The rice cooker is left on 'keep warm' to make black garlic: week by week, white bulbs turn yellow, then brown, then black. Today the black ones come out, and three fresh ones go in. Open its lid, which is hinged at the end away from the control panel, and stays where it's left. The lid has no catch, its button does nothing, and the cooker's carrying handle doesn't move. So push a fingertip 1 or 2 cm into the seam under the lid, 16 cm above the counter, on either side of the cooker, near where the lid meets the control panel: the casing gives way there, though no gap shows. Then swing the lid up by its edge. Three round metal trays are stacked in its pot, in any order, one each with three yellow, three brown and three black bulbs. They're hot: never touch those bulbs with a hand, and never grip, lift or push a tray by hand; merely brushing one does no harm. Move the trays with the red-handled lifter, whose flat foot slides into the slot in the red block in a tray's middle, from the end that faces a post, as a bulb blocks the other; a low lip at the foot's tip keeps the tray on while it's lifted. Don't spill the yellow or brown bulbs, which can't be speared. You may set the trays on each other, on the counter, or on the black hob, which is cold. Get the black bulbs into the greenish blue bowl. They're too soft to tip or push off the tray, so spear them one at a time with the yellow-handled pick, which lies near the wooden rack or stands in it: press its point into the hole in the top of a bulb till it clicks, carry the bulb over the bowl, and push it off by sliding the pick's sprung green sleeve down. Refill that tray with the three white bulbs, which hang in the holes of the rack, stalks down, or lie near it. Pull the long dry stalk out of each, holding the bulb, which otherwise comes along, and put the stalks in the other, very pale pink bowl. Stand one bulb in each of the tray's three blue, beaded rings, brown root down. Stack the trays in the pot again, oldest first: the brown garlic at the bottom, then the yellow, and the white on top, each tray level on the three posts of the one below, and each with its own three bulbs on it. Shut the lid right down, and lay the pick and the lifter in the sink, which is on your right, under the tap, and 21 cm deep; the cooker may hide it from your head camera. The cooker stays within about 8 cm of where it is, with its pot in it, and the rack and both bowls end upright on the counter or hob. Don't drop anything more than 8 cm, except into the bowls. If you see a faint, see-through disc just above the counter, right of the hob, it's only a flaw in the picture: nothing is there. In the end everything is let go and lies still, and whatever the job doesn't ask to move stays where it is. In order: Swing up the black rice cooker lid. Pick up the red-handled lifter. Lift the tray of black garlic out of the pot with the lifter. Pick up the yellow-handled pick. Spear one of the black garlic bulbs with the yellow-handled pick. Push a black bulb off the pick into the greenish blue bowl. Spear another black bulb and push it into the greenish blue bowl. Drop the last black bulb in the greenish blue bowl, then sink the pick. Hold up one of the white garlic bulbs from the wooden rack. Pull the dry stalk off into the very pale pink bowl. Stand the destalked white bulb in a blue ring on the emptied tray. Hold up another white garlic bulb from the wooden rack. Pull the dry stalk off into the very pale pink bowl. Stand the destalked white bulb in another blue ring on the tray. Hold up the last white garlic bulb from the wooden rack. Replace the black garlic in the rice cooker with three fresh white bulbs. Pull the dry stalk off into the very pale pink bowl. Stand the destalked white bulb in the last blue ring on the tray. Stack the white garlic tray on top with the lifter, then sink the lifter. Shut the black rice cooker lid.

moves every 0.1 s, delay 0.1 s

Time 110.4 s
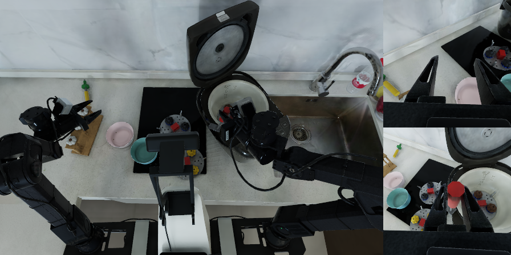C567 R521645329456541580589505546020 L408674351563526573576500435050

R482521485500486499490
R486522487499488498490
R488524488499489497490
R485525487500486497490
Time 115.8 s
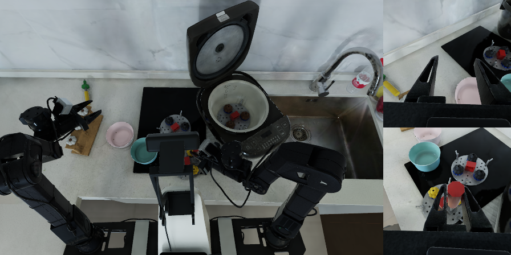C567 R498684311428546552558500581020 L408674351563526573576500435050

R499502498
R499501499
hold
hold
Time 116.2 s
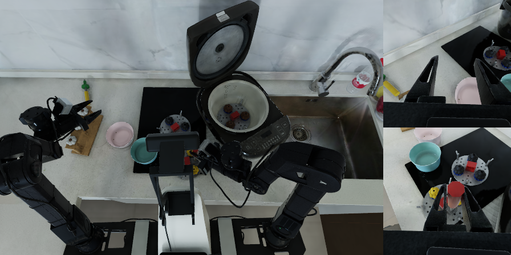C567 R498684311428546552558500581020 L408674351563526573576500435050

R499500500
hold
R495499500
R492499500
R491499499
R492499499
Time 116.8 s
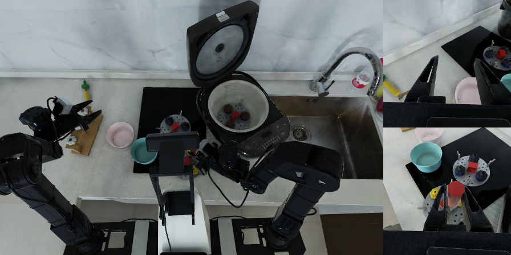C567 R496684310428547551558500581020 L408674351563526573576500435050

R492500499
R491499500
R493499500
R497499500
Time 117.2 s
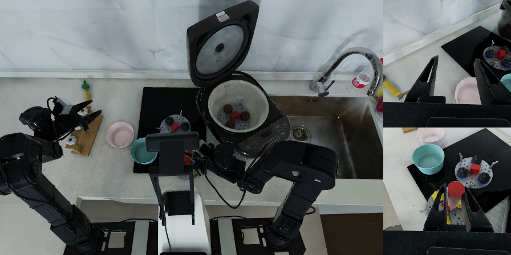C567 R493684310428547551558500581020 L408674351563526573576500435050

hold
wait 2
R499496500
R499493501
R500490500
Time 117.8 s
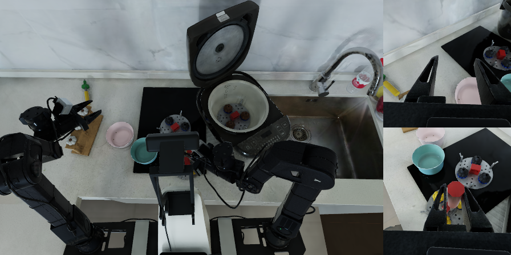C567 R493684310429547551558500581020 L408674351563526573576500435050

R500487501
R501471503501502502490
R503457505501504502490
R506442510502509504490
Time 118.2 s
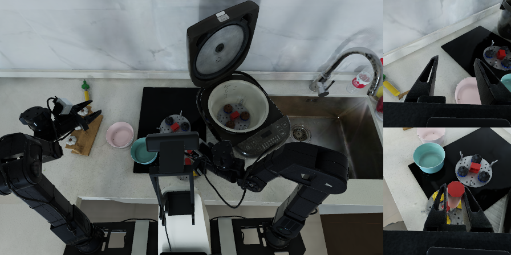C567 R494681309431551551559500581020 L408674351563526573576500435050

R507433516503514506490
R509433517503515506490
R511435516503514505490
R514437516503515504490
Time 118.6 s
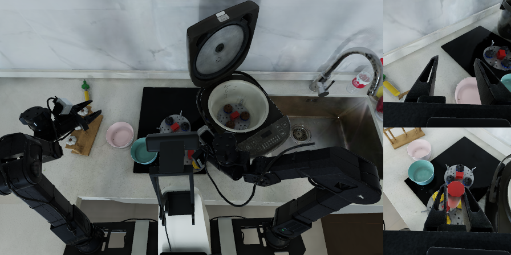C567 R497661314441550563573499569020 L408674351563526573576500435050

R517438518502516505490
R520446520502517505490
R524452523502518504490
R526465525502518503490
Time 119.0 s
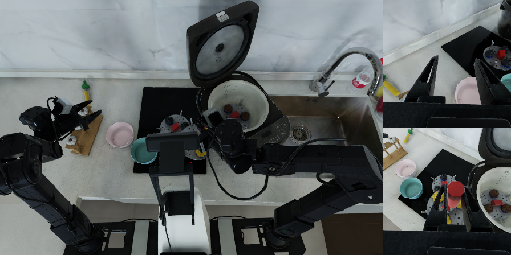C567 R505643321457549576587499550020 L408674351563526573576500435050

R527474526502519503490
R520485519501513502490
R520489520501513501490
R525490524501517502490
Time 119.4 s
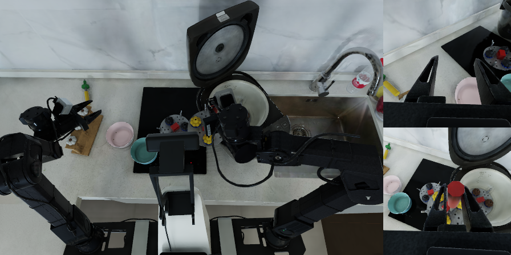C567 R513635329473548584595499531020 L408674351563526573576500435050

R531491527501520502490
R531493527501520502490
R530494525502519501490
R526495521502516501490
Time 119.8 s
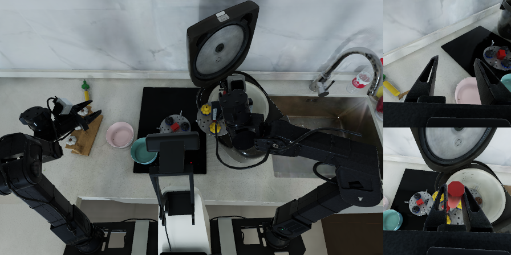C567 R523634339493548587600500507020 L408674351563526573576500435050

R522496516501513501490
R514495510501508501490
R512495509502507501490
R513495509502508501490
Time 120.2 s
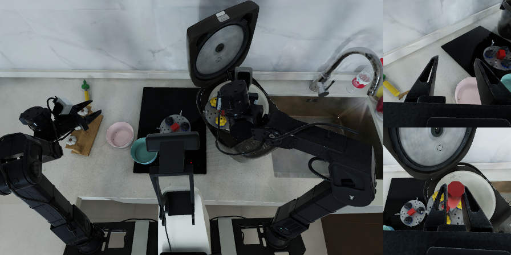C567 R529635344506548587600500494020 L408674351563526573576500435050

R514495509502508501490
R511495508501506501490
R510495507501506502490
R510495506502505501490
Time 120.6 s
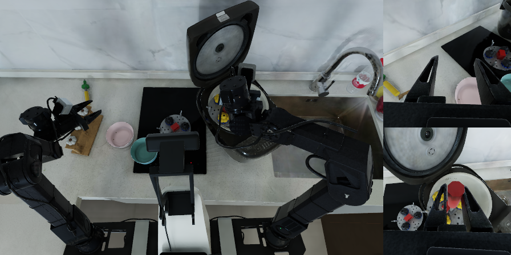C567 R532635347512548587599500486020 L408674351563526573576500435050

R510495506502505501490
R511495506502506501490
R508495505502504501490
R505494503502503501490
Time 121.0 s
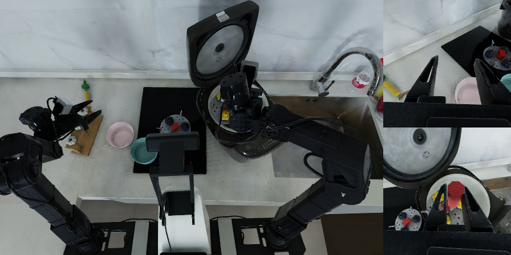C567 R534635349517548586598500481020 L408674351563526573576500435050

R504494502
R504495501
R504495501
R504495501
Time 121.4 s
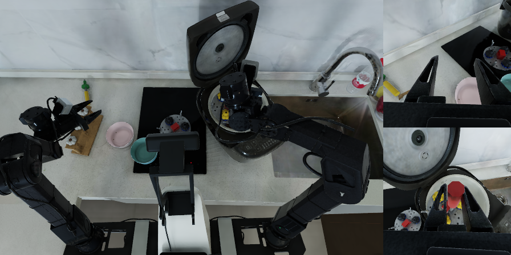C567 R534635349518548586598500480020 L408674351563526573576500435050

R503495501
R503496500
R502497500
R501498500
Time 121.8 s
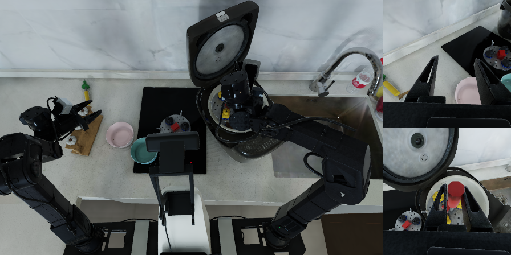C567 R535634349518547586598501479020 L408674351563526573576500435050

hold
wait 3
R512503506499499500490
R525506511499498499490
R528516510
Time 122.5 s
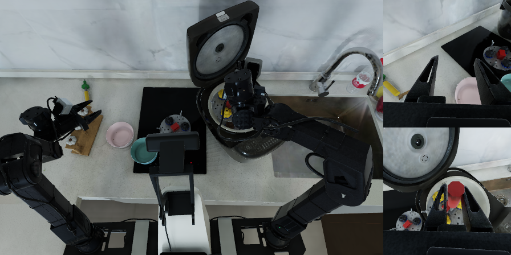C567 R537635351516548587598502481020 L408674351563526573576500435050

R522526506
R509538502
R504541500
R501529499
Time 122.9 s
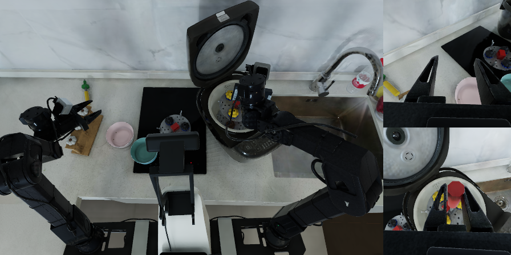C567 R544644354517547587598502480020 L408674351563526573576500435050

R500525499
R499523500
R499524500
R499522499
